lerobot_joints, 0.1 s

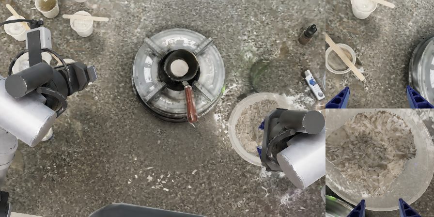R joints -24 -42 10 -126 -48 104 38, 347 -214 107, 25 7 -97, -97 -4 -25, 39. L joints -24 26 -2 -129 25 104 43, 427 201 154, 57 -9 -81, 25 -92 28, 68. Camera 140 -26 1048, 25 4 -97, 14 -99 0
{"right_j1.pos": -23.9, "right_j2.pos": -42.4, "right_j3.pos": 10.1, "right_j4.pos": -126.3, "right_j5.pos": -48.5, "right_j6.pos": 104.1, "right_j7.pos": 38.3, "right_grip.pos": 38, "left_j1.pos": -24.1, "left_j2.pos": 25.6, "left_j3.pos": -2.2, "left_j4.pos": -128.7, "left_j5.pos": 25.0, "left_j6.pos": 103.6, "left_j7.pos": 43.1, "left_grip.pos": 66}

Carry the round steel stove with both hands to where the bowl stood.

{"right_j1.pos": -41.3, "right_j2.pos": -37.6, "right_j3.pos": 20.8, "right_j4.pos": -114.2, "right_j5.pos": -48.5, "right_j6.pos": 109.1, "right_j7.pos": 59.4, "right_grip.pos": 32, "left_j1.pos": -41.0, "left_j2.pos": 21.8, "left_j3.pos": -7.6, "left_j4.pos": -108.4, "left_j5.pos": 25.4, "left_j6.pos": 107.3, "left_j7.pos": 27.8, "left_grip.pos": 47}
